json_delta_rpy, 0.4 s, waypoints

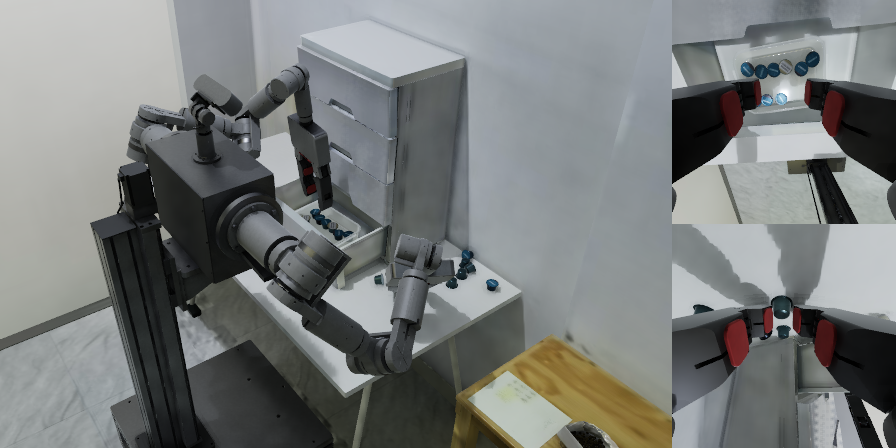R 540 -152 29, 34 57 -75, -85 52 1, 42. L 468 226 187, 13 0 -99, -13 -99 -2, 86. Camera -550 -1267 1316, 49 67 -56, 81 -59 0

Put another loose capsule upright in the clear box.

{"right": {"position": {"x": 1.5, "y": 2.1, "z": -2.8}, "grip": 0.20}, "left": {"position": {"x": 2.4, "y": 8.1, "z": 43.9}, "rotation": {"roll": -0.7, "pitch": -5.4, "yaw": 4.7}, "grip": 1.00}}
